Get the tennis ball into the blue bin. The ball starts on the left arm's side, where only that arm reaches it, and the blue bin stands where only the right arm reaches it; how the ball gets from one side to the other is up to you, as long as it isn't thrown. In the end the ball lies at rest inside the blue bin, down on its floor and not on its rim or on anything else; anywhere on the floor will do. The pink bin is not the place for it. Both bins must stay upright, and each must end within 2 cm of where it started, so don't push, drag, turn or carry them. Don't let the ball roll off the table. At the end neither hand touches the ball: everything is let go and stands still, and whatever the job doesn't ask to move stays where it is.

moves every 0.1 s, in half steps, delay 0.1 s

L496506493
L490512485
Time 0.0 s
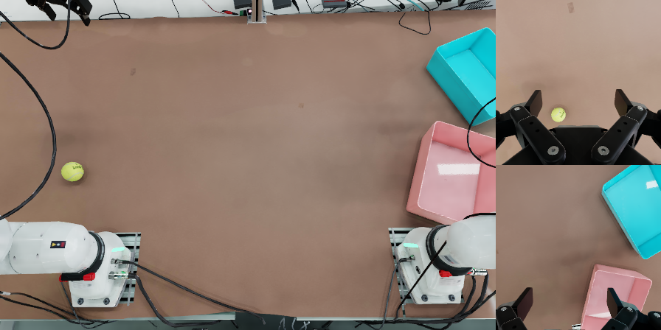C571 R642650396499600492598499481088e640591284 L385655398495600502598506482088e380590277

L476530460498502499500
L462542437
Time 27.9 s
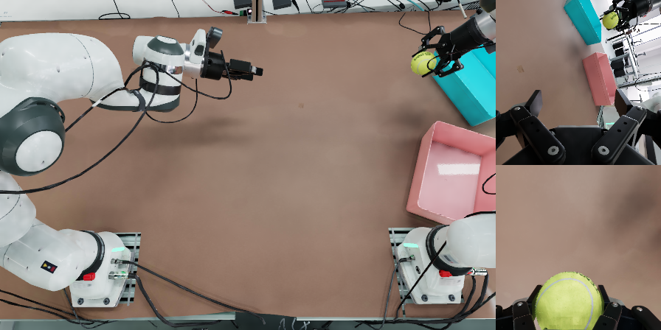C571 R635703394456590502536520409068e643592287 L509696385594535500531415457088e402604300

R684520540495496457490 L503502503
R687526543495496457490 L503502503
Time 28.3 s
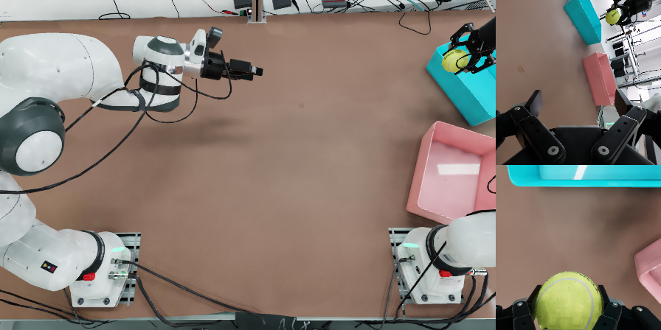C571 R661703396474597501540512409068e646593289 L509696385594535500531415457088e402604300

R694534551495498457490 L503502503
R694540551496498462490 L503502503
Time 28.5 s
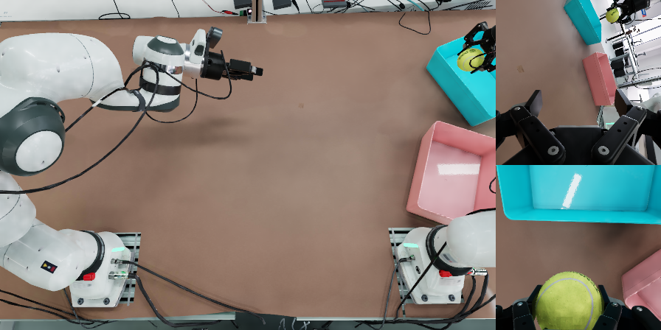C571 R674704397483599501540508409068e647594292 L509696385594535500531415457088e402604300

R688562549496496470490 L503502503
R684580548496494476490 L503502503
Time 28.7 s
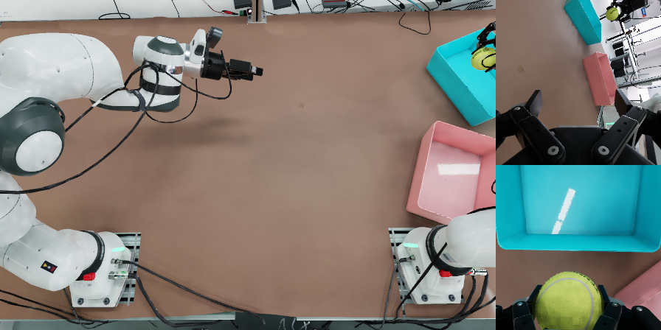C571 R686706399491600501539505408068e649596296 L509696385594535500531415457088e402604300

R667612543497490482490 L503502503
R653636541496490486490 L503502503
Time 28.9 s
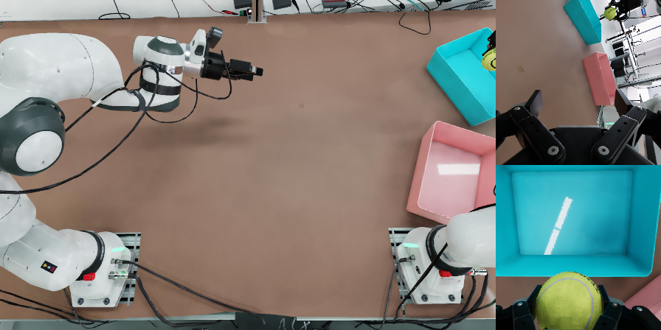C571 R698710401495600501538503408068e651599301 L509696385594535500531415457088e402604300

R616652537496490491490 L503502503
R585658539499490496490 L503502505
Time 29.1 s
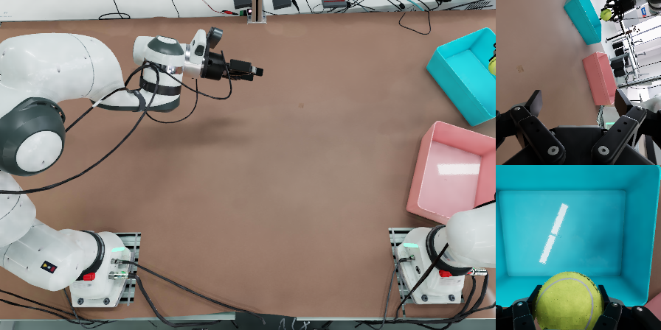C571 R709719401498600500539501408068e654604307 L509697385594535500531415457088e402604300

R554646536501490498490 L501500504
R536630535501490498490
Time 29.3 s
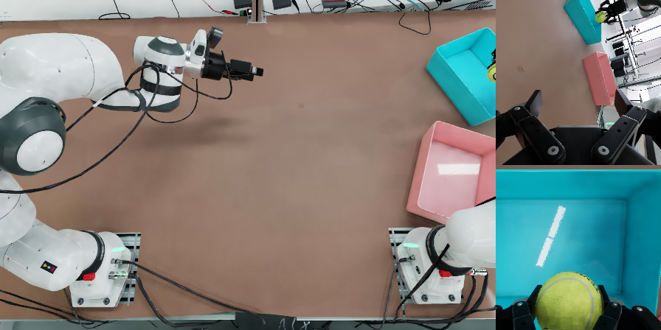C571 R714730402499600499539500408068e656609312 L510697385594535500531415457088e402604300

R524606532501492498490
R519588528502492499490
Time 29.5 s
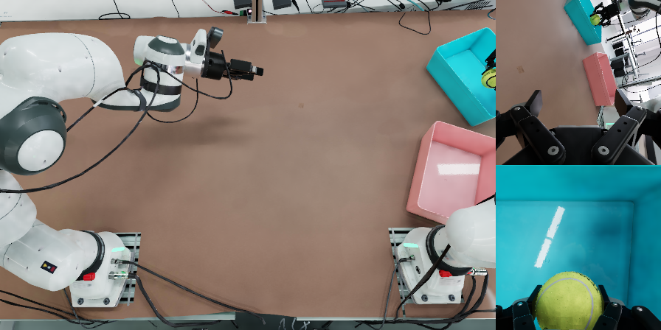C571 R716739402499600498539499408068e658614316 L510697385594535500531415457088e403604300

R516572525502492501490
R514562523502492501490
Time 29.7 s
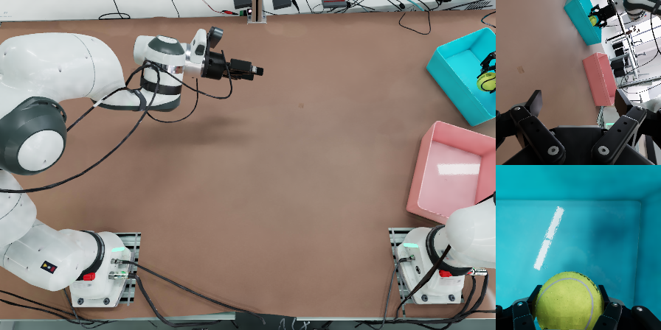C571 R716744403500600498539498408068e658617319 L510697385594535500531415457088e403604300

R515554521502492501490
R516550523504490501490
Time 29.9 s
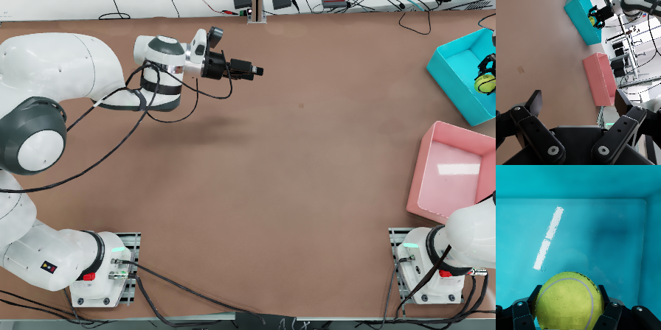C571 R716747403500600498539498408068e659618320 L510697385594535500531415457088e403604300

R515544521504490501490
R515540521502492501490
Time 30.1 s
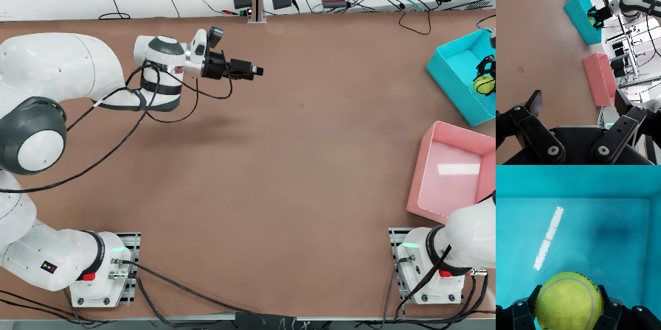C571 R716749403500600498539498408068e659619321 L510697385594535500531415457088e403604300

R515534521502492501490
R513530520502492501490
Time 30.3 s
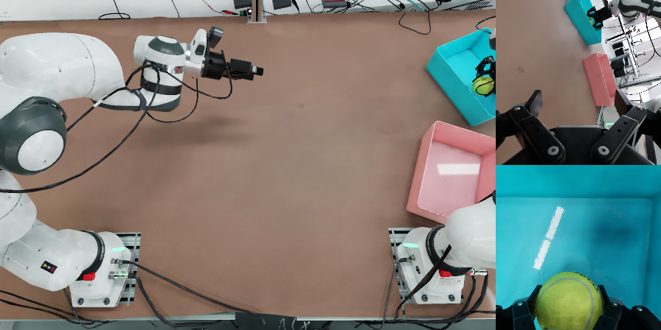C571 R716750403500600498539498408068e659620321 L510697385594535500531415457088e403604300

R513526520502492501490
R514526518502492501490
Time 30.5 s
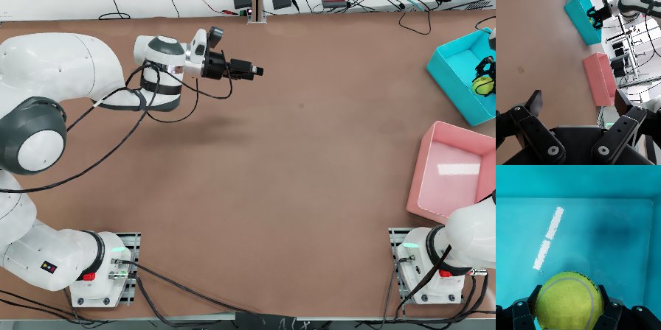C571 R716750403500600498539498408068e659620321 L510697385594535500531415457088e403604300

R514526518502492501490
R512526518502492501490
R512526516502494501490
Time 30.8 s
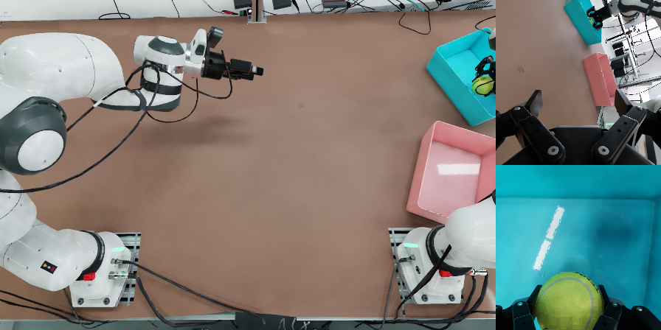C571 R716750404500600499540499408068e660620321 L510697385594535500531415457088e403604300

R509520513
R506510508
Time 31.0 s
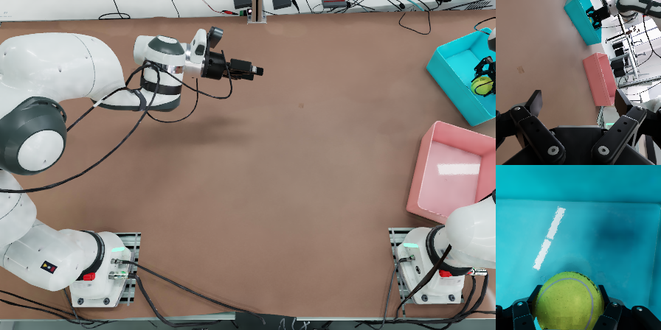C571 R717753405500600499541499409068e661622322 L510697385594535500531415457088e403604300

R501502504
R498494501
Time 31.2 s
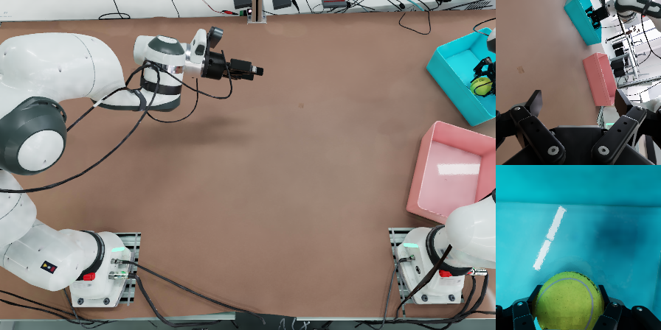C571 R718754406500600499542499409068e661624323 L510697385594535500531415457088e403604300

R496492499
R497494497
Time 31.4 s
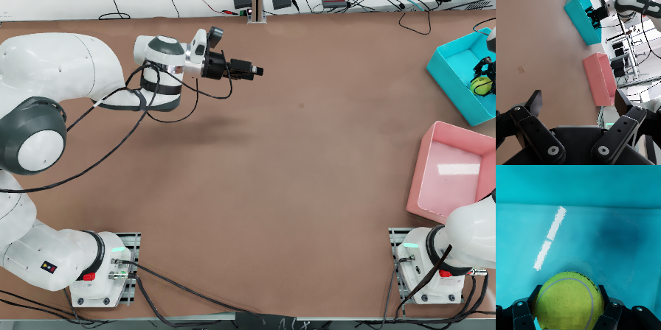C571 R718754406500600499542499409068e661624323 L510697385594535500531415457088e403604300

R495494495
R495494495
